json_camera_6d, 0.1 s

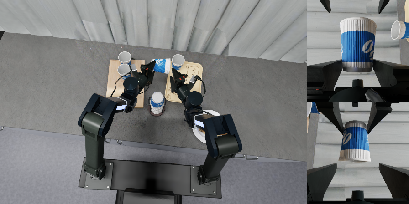R 92 -134 834, -46 -85 28, 1 -32 -95, 83. L 5 -181 856, 57 -77 29, -1 34 94, 59. Camera 1002, 1 -33 -94
{"right": {"position": [0.092, -0.134, 0.834], "rotation": [-0.890, 0.431, -0.150, 0.007, -0.316, -0.949], "gripper": 0.083}, "left": {"position": [0.005, -0.181, 0.856], "rotation": [0.819, 0.541, -0.191, -0.008, 0.343, 0.939], "gripper": 0.059}}

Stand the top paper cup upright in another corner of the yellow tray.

{"right": {"position": [0.065, -0.157, 0.843], "rotation": [-0.895, 0.419, -0.151, 0.007, -0.326, -0.945], "gripper": 0.084}, "left": {"position": [0.005, -0.183, 0.854], "rotation": [0.825, 0.534, -0.186, -0.005, 0.335, 0.942], "gripper": 0.058}}
